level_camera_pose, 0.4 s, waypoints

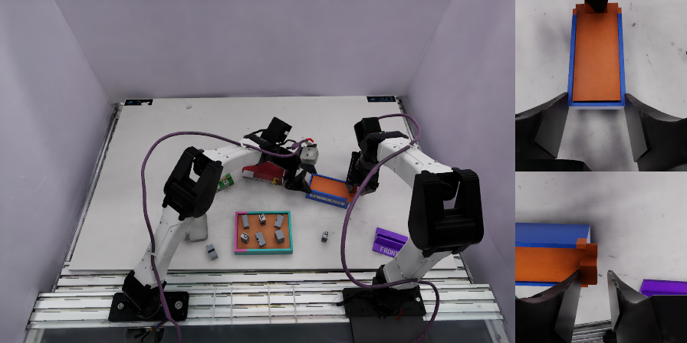R 281 811 484, 7 97 24, 95 1 -30, 31. L 151 823 524, 87 40 -29, -32 2 -95, 66. Camera 881, -2 83 56, 100 2 0
R570703371507597524595501470031 L538706381587540471468502405066

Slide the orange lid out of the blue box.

R582702366507597525595501468030 L536713381585546473470501405025
